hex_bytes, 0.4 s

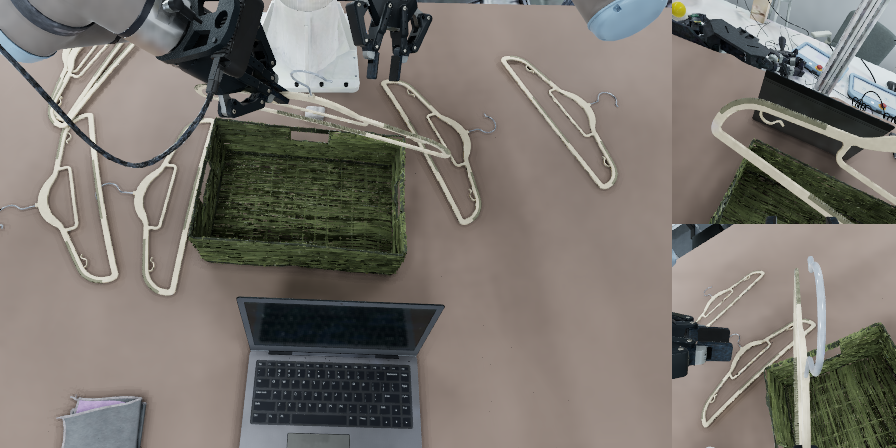R -54 478 419, 61 77 16, -24 38 -89, 5. L 100 498 488, -5 67 -74, -92 -32 -23, 36. Camera 824, 5 91 42, 100 -5 0

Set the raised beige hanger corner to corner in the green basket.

71B91A8B684C68C366FFF6B13DC92AB376DA2A8980
